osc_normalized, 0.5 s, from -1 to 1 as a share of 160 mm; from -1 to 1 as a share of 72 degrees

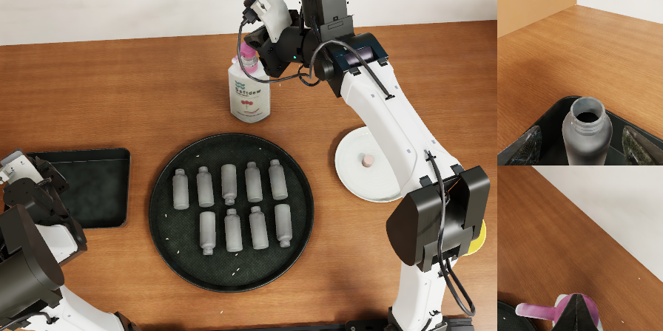R 516 3 276, 53 68 -51, 79 -62 0, 0. L 375 490 76, 77 56 -32, 58 -81 -1, 54. Camera 24 20 891, 37 0 -93, -5 -100 -2

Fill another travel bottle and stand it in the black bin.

[0.000, 0.000, -0.002, -0.001, 0.002, 0.000, 1.00, -0.319, -0.691, 0.165, -0.144, 0.254, -0.150, -0.18]
